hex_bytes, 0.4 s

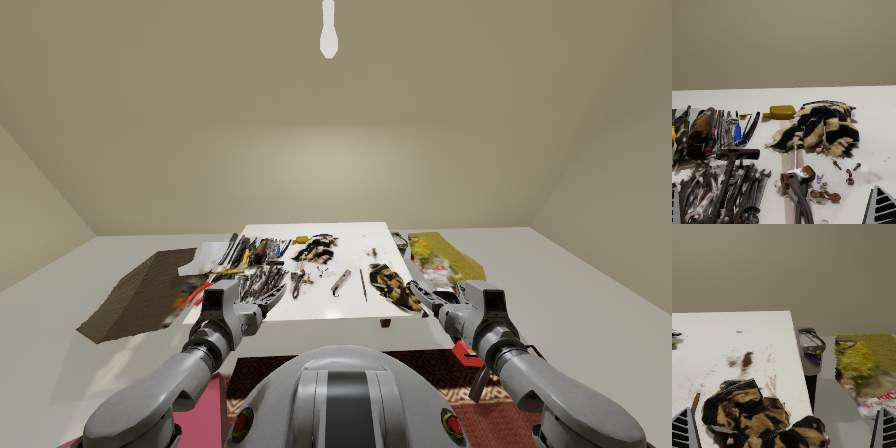R 287 446 356, 3 41 91, 100 -1 -3, 119. L -212 449 356, 3 42 91, 100 -2 -3, 119. Base. Camera 677, 0 54 84, 100 0 0

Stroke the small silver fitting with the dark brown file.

80080080080080080002980080080080080080002D8FA7D17F8
